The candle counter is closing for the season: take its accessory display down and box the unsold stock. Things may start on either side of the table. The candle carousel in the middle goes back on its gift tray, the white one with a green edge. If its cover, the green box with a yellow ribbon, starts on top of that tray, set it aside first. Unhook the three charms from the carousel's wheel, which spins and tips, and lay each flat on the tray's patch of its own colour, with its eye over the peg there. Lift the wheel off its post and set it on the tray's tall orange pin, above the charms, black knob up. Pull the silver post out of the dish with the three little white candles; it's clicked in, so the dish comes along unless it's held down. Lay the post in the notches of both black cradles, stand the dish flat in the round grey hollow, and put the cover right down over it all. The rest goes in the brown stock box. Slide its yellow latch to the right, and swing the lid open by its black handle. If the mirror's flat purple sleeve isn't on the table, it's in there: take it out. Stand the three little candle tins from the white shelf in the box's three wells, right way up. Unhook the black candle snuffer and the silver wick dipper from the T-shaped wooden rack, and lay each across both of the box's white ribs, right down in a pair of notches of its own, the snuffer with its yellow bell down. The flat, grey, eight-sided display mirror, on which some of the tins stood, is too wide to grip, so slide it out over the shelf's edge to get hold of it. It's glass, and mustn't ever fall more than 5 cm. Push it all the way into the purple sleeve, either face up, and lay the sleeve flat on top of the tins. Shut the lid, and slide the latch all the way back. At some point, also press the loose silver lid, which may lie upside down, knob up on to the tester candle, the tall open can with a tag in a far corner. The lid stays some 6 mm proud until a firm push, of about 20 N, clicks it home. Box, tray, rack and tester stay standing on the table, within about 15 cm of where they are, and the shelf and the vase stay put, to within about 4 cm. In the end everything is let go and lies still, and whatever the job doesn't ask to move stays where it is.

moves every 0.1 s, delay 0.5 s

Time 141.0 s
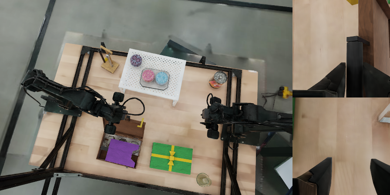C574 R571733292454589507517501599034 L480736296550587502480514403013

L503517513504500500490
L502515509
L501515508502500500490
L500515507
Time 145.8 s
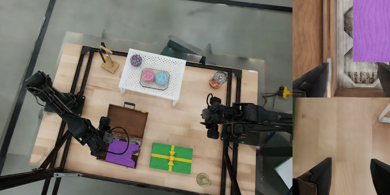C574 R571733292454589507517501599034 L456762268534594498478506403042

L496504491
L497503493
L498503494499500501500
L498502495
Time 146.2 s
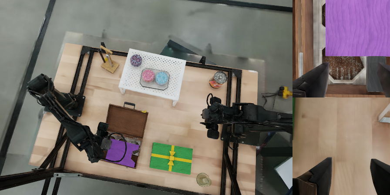C574 R571733292454589507517501599034 L453765262532595496478503402042

L498501496
L498501495499500500500
L498502496
L499501496
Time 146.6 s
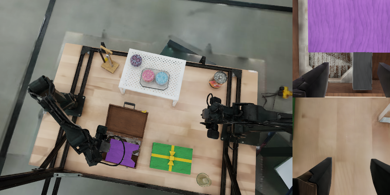C574 R571733292454589507517501599034 L452766260531595495478502402042

L500500498
hold
hold
hold
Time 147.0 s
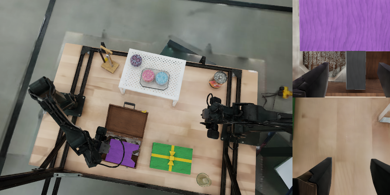C574 R571733292454589507517501599034 L451767258531595494478500402042

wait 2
L500505500
L500510500
L499511500
L499506500
L500505500
L500506501
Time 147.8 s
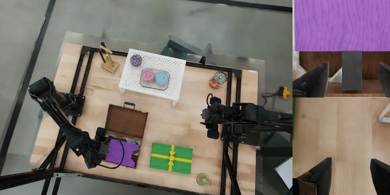C574 R571733292454589507517501599034 L451767257531595493478500402042

L500507501
L499506500501499500500
L500506500
L500505500
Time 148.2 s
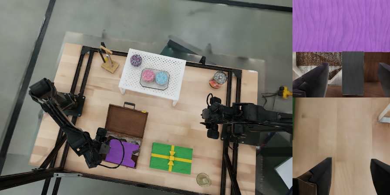C574 R571733292454589507517501599034 L451771257531595493478500402042

L500503500
L499502500
hold
hold
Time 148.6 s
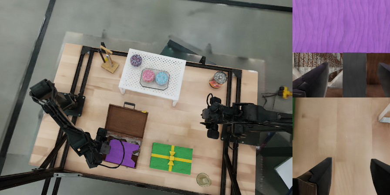C574 R571733292454589507517501599034 L451773257531595494479501402042

hold
hold
hold
hold
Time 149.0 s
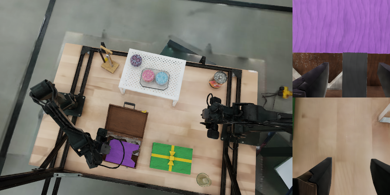C574 R571733292454589507517501599034 L451774257531595495479501402042

hold
L500500500500500500460
L500499499500500499460
L500500500500500500472
L500500500500500500482
L500500500500500500482
L500500500500500500481
L501484501
L501468502
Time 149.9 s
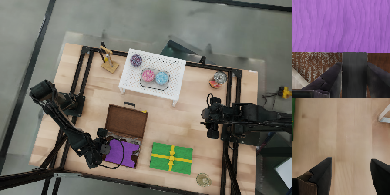C574 R571733292454589507517501599034 L451774257531595495479501402020

L517463508
L533468515
L538476516
L534483514
